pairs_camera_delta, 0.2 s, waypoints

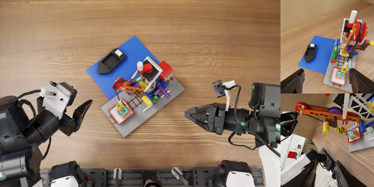R 137 54 637, -91 -12 40, 41 -9 91, 26. L -160 9 611, 51 -55 67, 82 54 -18, 58. Camera 890, -1 -31 -95

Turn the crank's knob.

done
